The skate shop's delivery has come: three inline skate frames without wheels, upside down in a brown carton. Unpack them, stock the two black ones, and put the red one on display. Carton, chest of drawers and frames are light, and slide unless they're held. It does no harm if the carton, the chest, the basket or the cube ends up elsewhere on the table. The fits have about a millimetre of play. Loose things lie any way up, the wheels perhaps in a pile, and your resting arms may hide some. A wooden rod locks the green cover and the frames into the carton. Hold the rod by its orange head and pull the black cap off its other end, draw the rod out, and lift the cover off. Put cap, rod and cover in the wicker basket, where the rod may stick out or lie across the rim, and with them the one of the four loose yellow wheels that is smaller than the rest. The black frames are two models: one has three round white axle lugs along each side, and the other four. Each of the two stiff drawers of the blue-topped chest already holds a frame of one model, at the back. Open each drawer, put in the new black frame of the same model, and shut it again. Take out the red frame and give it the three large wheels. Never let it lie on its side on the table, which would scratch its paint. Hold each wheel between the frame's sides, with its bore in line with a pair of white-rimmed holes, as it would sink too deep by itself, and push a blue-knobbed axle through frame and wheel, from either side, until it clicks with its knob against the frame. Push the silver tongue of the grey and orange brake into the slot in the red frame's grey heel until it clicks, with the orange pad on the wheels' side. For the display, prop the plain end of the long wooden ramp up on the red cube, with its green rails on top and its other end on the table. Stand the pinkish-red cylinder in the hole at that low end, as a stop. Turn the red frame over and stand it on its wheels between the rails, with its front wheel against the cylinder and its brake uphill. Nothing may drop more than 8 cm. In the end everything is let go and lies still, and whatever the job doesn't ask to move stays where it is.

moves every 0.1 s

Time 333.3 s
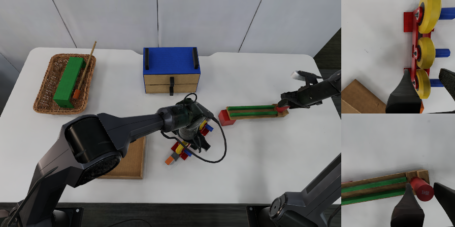C562 R619673355474593526596527499045 L521674317509599507577497436056

R504480496 L503516501
R504480496 L502515501
R506482496 L502513501
R507483496 L501511501
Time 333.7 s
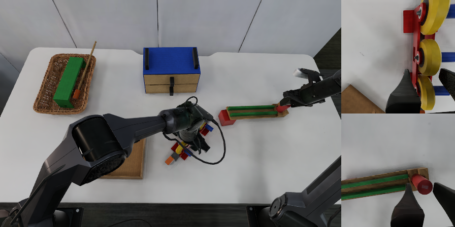C562 R618669354473593525596528500045 L521678318509599507577497436056

R507485497 L500510501
R507486497 L500509501
R507486498 L500510501
R507487498 L500509501
